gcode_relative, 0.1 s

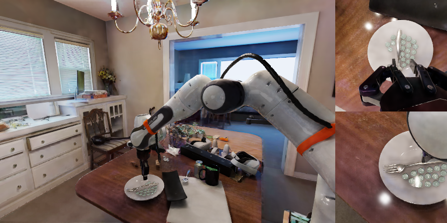R 722 -36 93, 0 0 -100, -85 53 0, 41. Camera 123 515 621, 61 -77 -20, -78 -62 0

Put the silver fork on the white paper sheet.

G91 G1 X0.0 Y0.0 Z-1.9 A0.0 B0.0 C0.0 S41.8
